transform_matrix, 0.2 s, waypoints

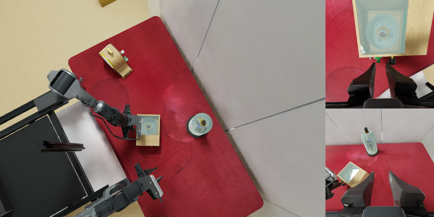R 213 -303 258, 75 4 -66, 3 -100 -3, 36. L 204 -27 80, 17 -13 -98, -50 -86 3, 26. Camera 283 -223 1397, 8 14 -99, 88 -48 0
right matrix: 0.662 0.029 0.749 0.213 0.000 -0.999 0.039 -0.303 0.750 -0.026 -0.661 0.258; gripper: 0.036
left matrix: 0.847 -0.503 0.172 0.204 -0.486 -0.864 -0.129 -0.027 0.213 0.026 -0.977 0.080; gripper: 0.026

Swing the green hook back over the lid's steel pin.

right matrix: 0.663 0.030 0.748 0.213 0.001 -0.999 0.039 -0.303 0.749 -0.025 -0.662 0.258; gripper: 0.037
left matrix: 0.851 -0.496 0.174 0.207 -0.480 -0.868 -0.124 -0.025 0.213 0.022 -0.977 0.067; gripper: 0.025
